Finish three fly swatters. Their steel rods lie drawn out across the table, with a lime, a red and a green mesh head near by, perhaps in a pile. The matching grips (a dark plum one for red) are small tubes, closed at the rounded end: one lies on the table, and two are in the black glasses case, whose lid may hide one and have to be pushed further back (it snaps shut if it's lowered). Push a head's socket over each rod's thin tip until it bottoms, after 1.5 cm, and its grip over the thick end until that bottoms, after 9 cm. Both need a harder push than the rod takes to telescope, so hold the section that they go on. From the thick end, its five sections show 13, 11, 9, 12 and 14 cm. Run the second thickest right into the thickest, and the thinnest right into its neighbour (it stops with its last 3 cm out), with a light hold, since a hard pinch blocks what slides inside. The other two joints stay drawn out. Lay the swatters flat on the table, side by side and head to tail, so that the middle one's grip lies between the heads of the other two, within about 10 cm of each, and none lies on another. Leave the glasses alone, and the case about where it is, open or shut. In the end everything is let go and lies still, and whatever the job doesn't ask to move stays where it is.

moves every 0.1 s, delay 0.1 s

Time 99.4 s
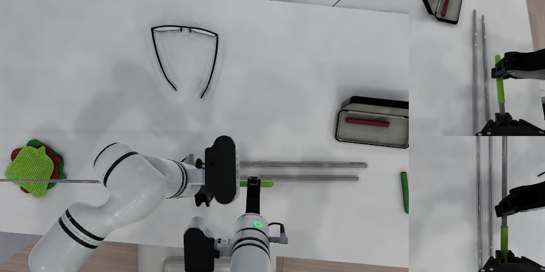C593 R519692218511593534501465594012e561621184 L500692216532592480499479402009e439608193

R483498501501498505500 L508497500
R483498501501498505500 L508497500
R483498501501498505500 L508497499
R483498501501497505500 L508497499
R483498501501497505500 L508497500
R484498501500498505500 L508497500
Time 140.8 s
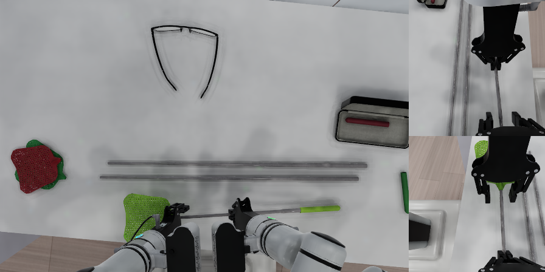C593 R509704198471596495497504600005e581615182 L484699197531595506503506400039e411623169

R502499499500501498496 L498484501
R502497498501503496496 L496478501
R507500489502504494496 L485476506500501501500
R513504480503505492496 L475476509
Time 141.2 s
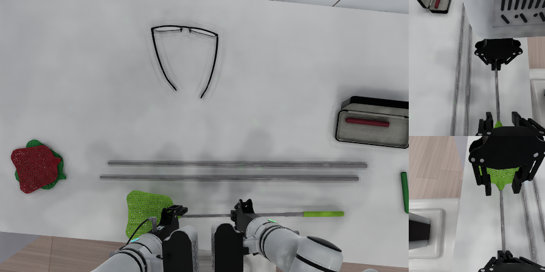C593 R511704197475597497501504600005e581615182 L483692197531595506503505400039e409621171

R516513478502505493496 L462478515499501503500
R512517482502503496496 L456479516498501504500
R507517489 L453480518499500504500
R501514496 L453480517499500504500
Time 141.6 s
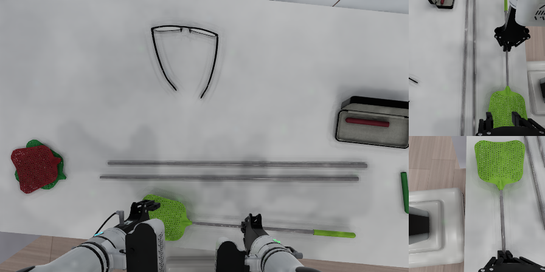C593 R517709189483599501508501600005e582618179 L468683203528596504501504400039e401612173

R498510501 L452481516498500504500
R499507500 L453480517498500504500e484481497
R498505500 L456481516498499504500e487483497
R499505500 L460483513498500503500
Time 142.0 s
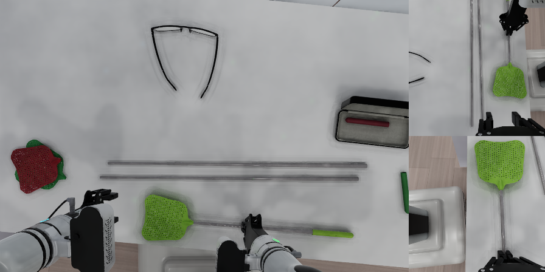C593 R517713189483599501508500600005e582620177 L450674209523597502499502400039e393603172

R498503500 L471487509
R499502501 L481491507
L492496502
L496499500
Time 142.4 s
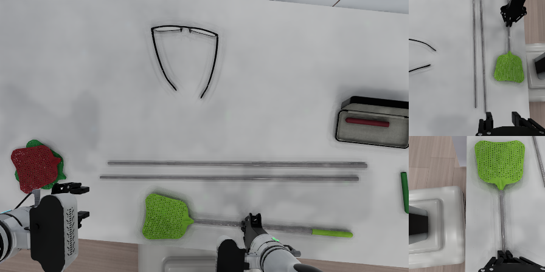C593 R517714189483599501508500600005e581621177 L439670212521598500499501400039e390599171

hold
hold
hold
R499500500500500500514
R499500500500500500513
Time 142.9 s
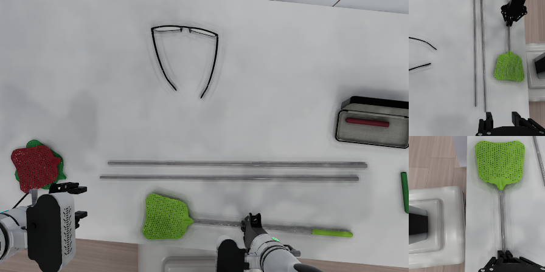C593 R517714189483599501508500600006e581621177 L439670212521598500499500400039e390598171

R499500500500500500510
hold
hold
hold
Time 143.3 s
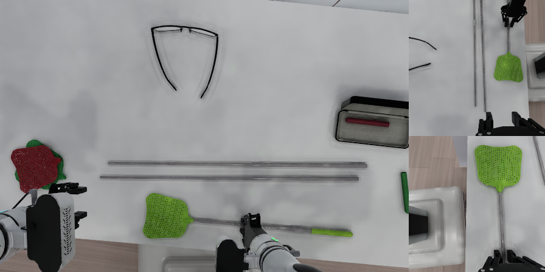C593 R517714189483599501508500600017e581621177 L439670212521598500499500400039e390598171

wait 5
R501496500 L503501501
R502492500 L507502501
R506483501 L516505502498500500500
R510478502 L524506503498500499500
R524482509500500498500 L533508505498500498500
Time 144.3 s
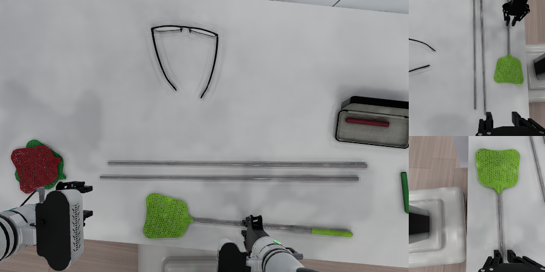C593 R518710189483598501508500600017e583619177 L443671212521598499499499400039e392599173

R535487513500499497500 L537510506497500497500
R547493518500499496500 L540510506497500497500
R550497519500499496500 L540510506498500497500
R554499520500500495500e523485488 L541510505498500497500
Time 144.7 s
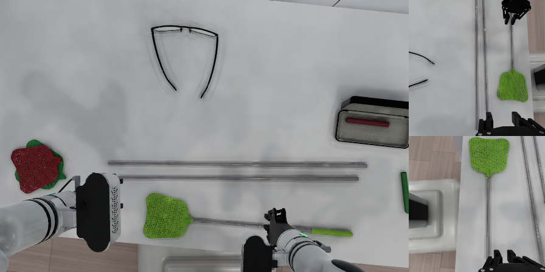C593 R532705195487599501505500600017e591611178 L456674215525597495500495400039e401603181

R553499519499500496500e521487487 L541510505497500498500
R554500517499501496500 L541510505497500498500
R554499518500501496500 L541510505497500497500
R553498518500500497500 L540511504497500497500
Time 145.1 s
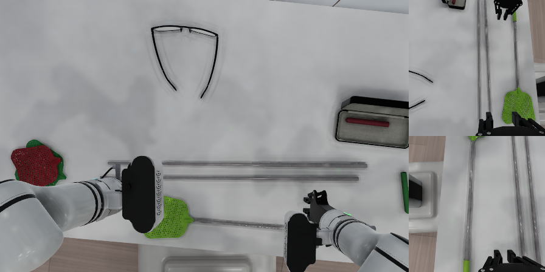C593 R553705204493600500503500600017e599606174 L472678218528596492500492400039e412605187

R553498518499500497500 L540511504497501498500
R551499517499500496500 L540510504498501498500
R548499517500500497500 L540510504498500497500
R535502515500500498500 L535509503498500498500
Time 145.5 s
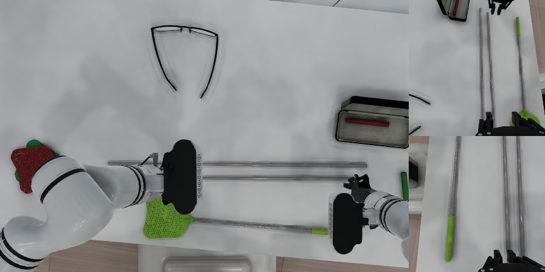C593 R574705212498600499501501600017e603601173 L487683221532594489500488401039e425606192

R526506510 L530507502498501499500
R509507505e498507498 L521505501498501499500
R502505502 L514503500
R498504498 L507502500
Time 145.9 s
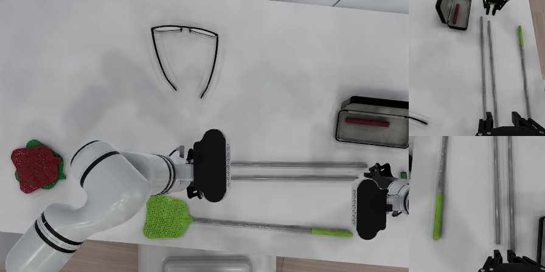C593 R583707216500600500501500600017e603601173 L497685223533593486499485401039e435606194

R501502498 L504500499
R500501499
hold
hold
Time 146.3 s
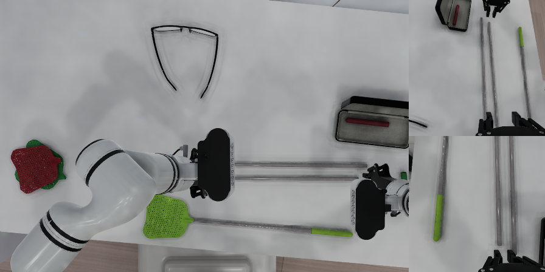C593 R583708216500600499501501600017e602602172 L498685223534593486499485401039e436605194

hold
R498501500
R497501500
R494502501
R493503501501499499500
R493503501
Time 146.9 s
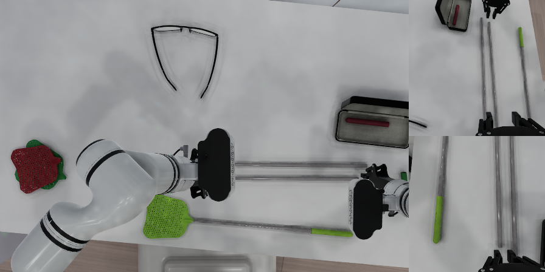C593 R582708216500600500501500600017e602603173 L498685223534593486499485401039e436605194

R493502500
R493502501
R493502501
R493503501
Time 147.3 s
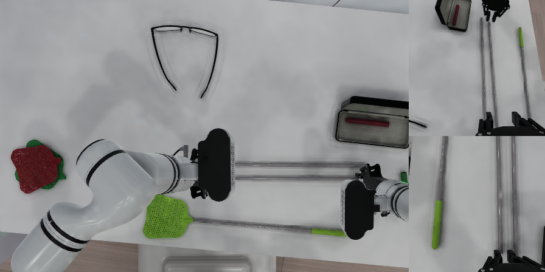C593 R579710216501600500501500600017e601604173 L498685223534593486499485401039e436605194

R493503501
R493502501
R494502501
R493503501
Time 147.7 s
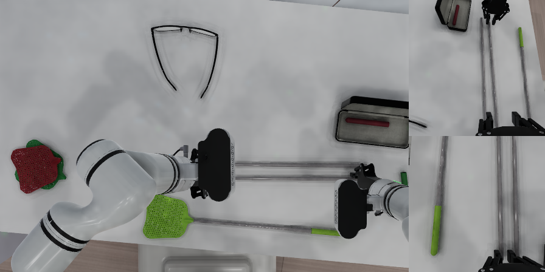C593 R577711216501600500501500600017e600605174 L498685223534593486499485401039e436605194

R493503500
R495504501
R496505501
R497506501
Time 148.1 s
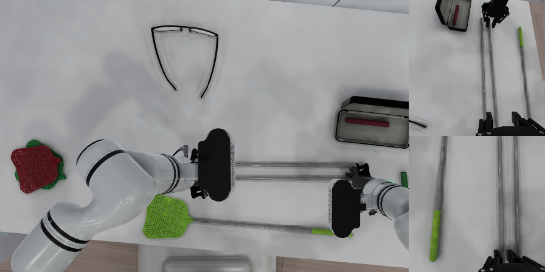C593 R575712216501600500501500600017e599606174 L498685223534593486499485401039e436605194

R499506500
R500505500
R500504500
R500504499
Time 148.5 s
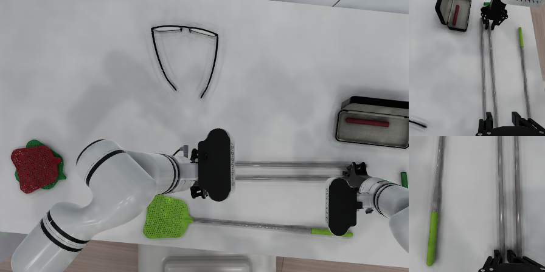C593 R574714216500600500501500600017e598607175 L498685223534593486499485401039e436605194

R500503499
R500503499
R500503500
hold
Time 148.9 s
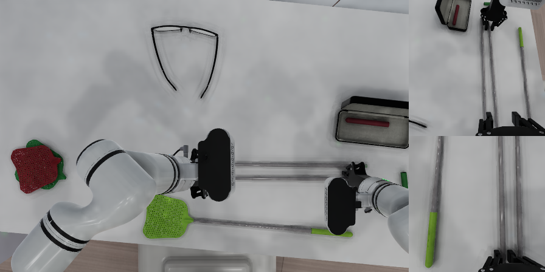C593 R574715216500600500501500600017e597608175 L498685223534593486499485401039e436605194

R500500500
hold
R500499500
R500498500
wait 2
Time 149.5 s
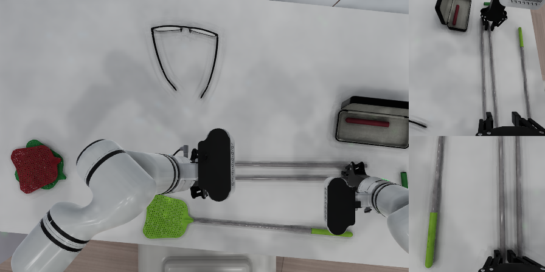C593 R574715216500600500500500600017e597608175 L498685223534593486499485401039e436605194

R501501499500500500483
R502503499500500500483
R501502499500500500492
R501502499500500500492
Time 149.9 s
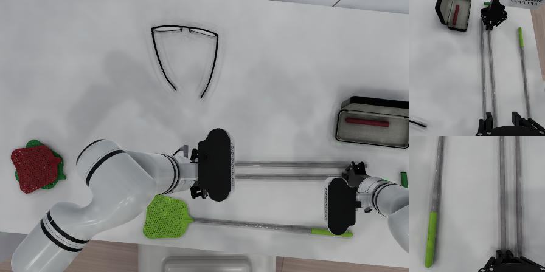C593 R574715216500600501500499600009e597608175 L498685223534593486499485401039e436605194

R501502499500500500492
R501502499
R501501499
R501501499
R501502499
R501502499
R501499499
R501496499
R501489499
R500483499
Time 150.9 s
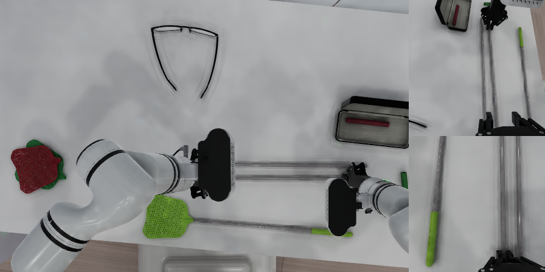C593 R574714216500600500500500600009e598607175 L498685223534593486499485401039e436605194

R493479502502501500492
R486477504504500500492
R475480507507499499492
R468484508509500499492
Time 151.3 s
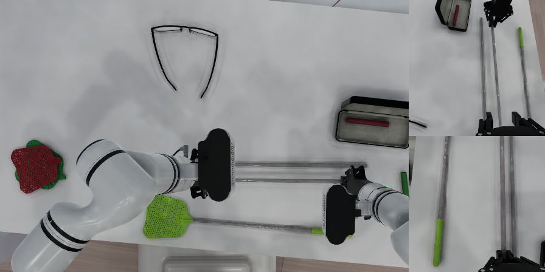C593 R570706216500600504501496600009e600604175 L498685223534593486499485401039e436605194

R458487508510499499492
R454489507511498499492
R450490508511497500492
R451490508511498500492
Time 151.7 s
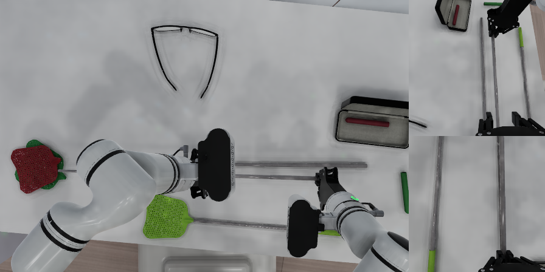C593 R553701219501598519502481598009e596606177 L498685223534593486499485401039e436605194

R451489508511499500492e470525509
R450490508511498500492e466526509
R455491506510499500492 L501503500
R461492505509498500492 L502506499
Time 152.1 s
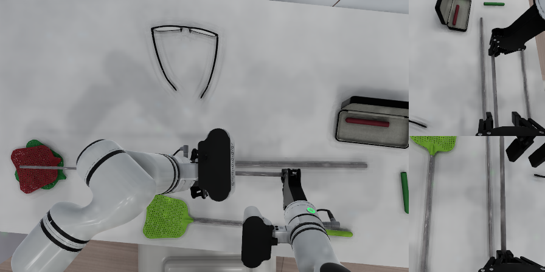C593 R535697221501594534502466594009e585614180 L498685223534593486499485401039e436606194

R474494503506499500492 L504512498
R482496502503499500492 L506517498
R492498501 L507519497
R497499501 L508519496
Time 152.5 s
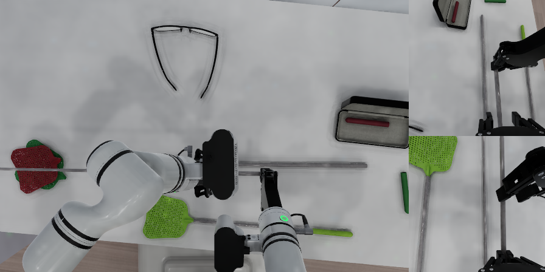C593 R525695222500591541501459591009e577618182 L500691222534593486500485401039e439607193

L506513497
L504509498
L502504500
hold
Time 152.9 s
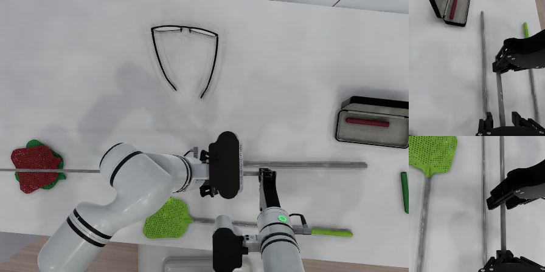C593 R525695222500591541501459591009e577618182 L502696221534593486500485401039e441609192

hold
hold
L500499502500501499461
L501498503500501499460
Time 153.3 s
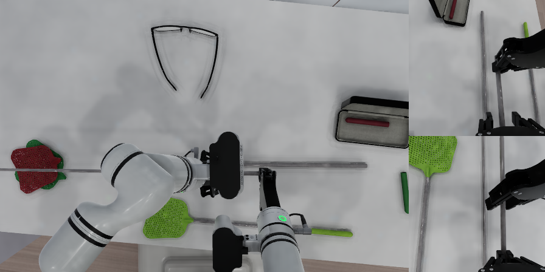C593 R525695222500591541501459591009e576618182 L502696221534593485499485401033e442609192

L502498502500500500473
L502498501500500500492
L501499500500500499492
L501499500500500499492
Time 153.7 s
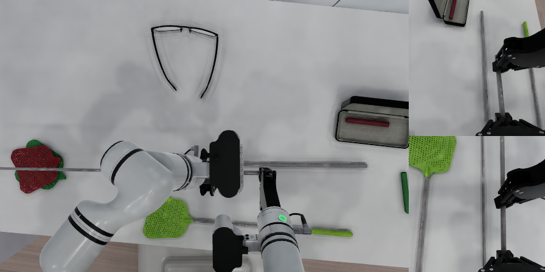C593 R525695223500591541501459591009e576618182 L502696222534593485498485401009e442608193

hold
L501498500
hold
hold
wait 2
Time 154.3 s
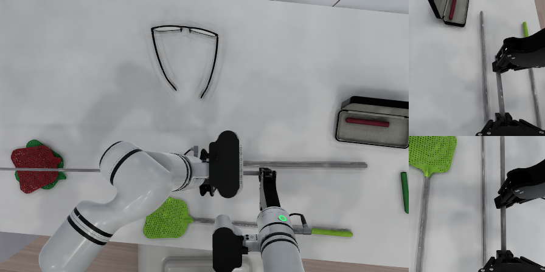C593 R525695222500591541501459591008e576618182 L502696222534593485498485401009e442609192

hold
hold
R500500499500500500514
R500500499500500500508
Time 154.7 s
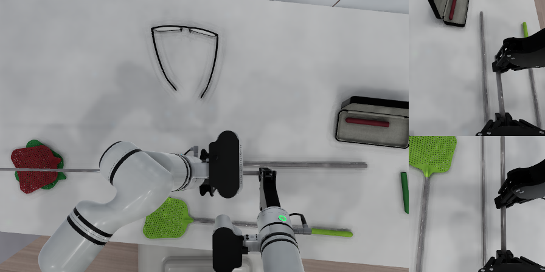C593 R525695222500591541501459591009e576618182 L502696222534593485498485401009e442609192

R500500500500500500506
L497503501
L497502501
L498501500
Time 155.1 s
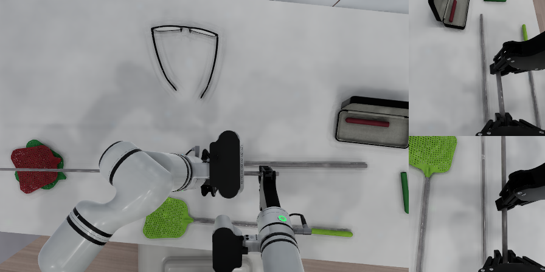C593 R525695222500591541501459591017e577618182 L503695222535593485498485401009e442609192

R503498499
R506495497
R514492496500497498500
R520489497499493496500
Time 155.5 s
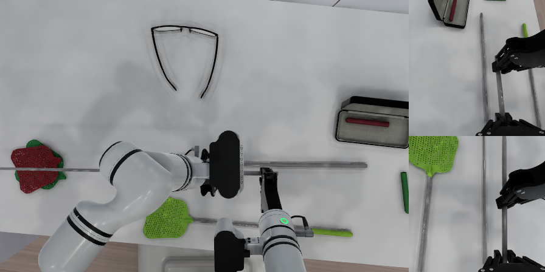C593 R526693221500591541499459591017e578616182 L503695222534593485498485401009e442609192

R524494502498483491500
R525498507498475488500
R524501510497470487500
R525503512497468486500
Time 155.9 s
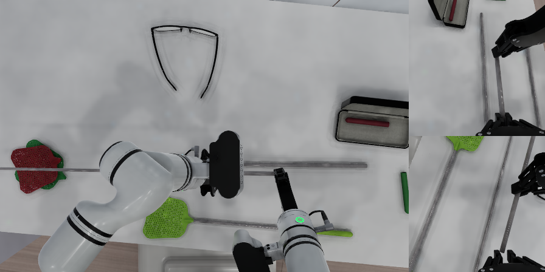C593 R534692222500592538467464587017e585609184 L503695222534593485498485401009e442609192

R525503513497467486500e514475503
R524503512497467486500e512477502
R524503511497467487500
R523503512497467488500
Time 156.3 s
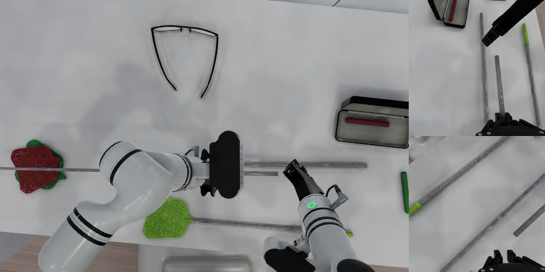C593 R543694226501594534422479559017e591599186 L503695222534593485498485401009e442609192

R524502513497467488500
R523502512497467489500
R523502513497467489500e505488499
R523503513497467489500e505493498
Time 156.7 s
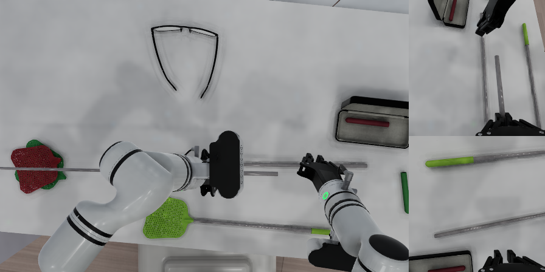C593 R552696230501595530401497512017e593589187 L503695222534593485498485401009e442609192

R522504510496467490500
R523504509496467490500
R522502513497467491500e503499497
R521503512496466491500e504505496
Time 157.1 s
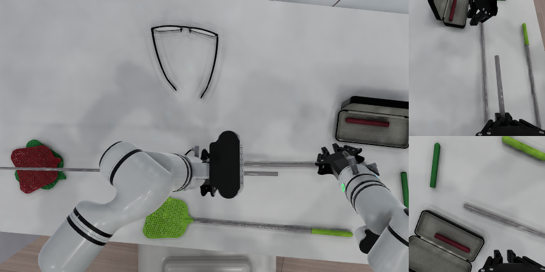C593 R560698235501596526409512459017e594586187 L502695222534593485498485401009e442609192

R522506508495467492500
R520506507495467493500
R520504509497467493500
R519504509497466493500
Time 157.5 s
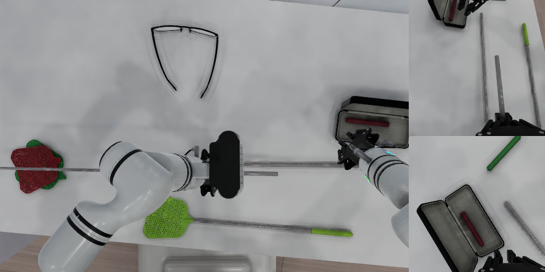C593 R570700239501598522445519419017e594588186 L502695222534593485498485401009e442609192

R518506509496470494500e496515500
R516508509496474495500e494518501
R510514506497484498500
R504515507498493499500
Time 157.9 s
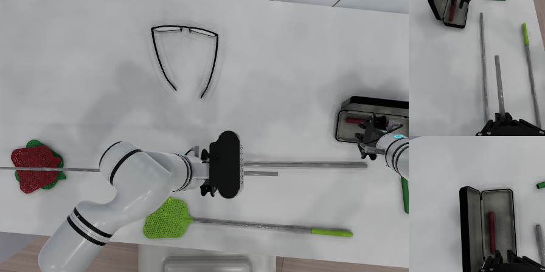C593 R577702244502598518487519403017e592593187 L502695222534593485498485401009e442609192

R499512505
R497508505
R498503503
R498500501
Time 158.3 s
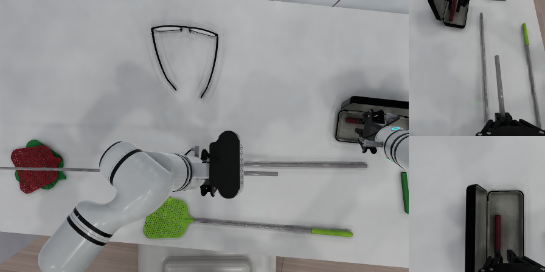C593 R578706246502599517491517402017e588597188 L502695222534593485498485401009e442609192

R498499501
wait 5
R500502501
R500504502501501501500
R499505503
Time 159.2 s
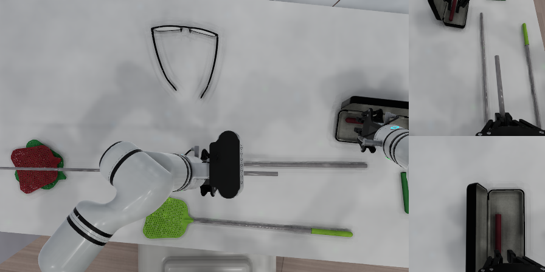C593 R578707247502598517490517402017e587598188 L502695222534593485498485401009e442609192

R500507502
R500507502500501500500
R499506502
R499506503
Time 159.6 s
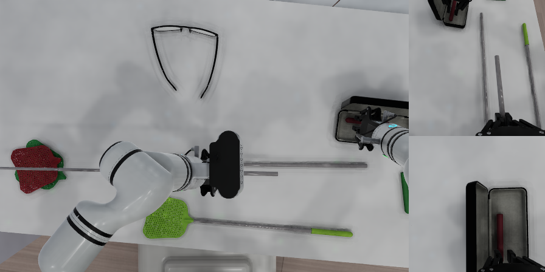C593 R578709248502598518489518402017e585600189 L502695222534593485498485401009e442609192

R500505502
R500505502
R500506502
R499506501
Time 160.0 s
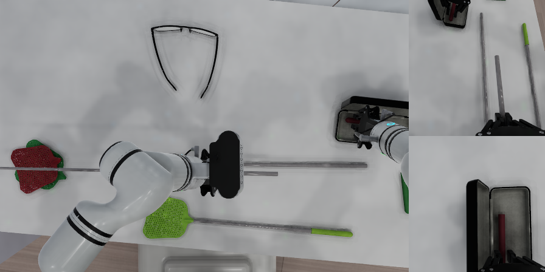C593 R578711248502598518489518402017e583602189 L502695222534593485498485401009e442609192

R499504501
R500503501
R500502501
R500502501
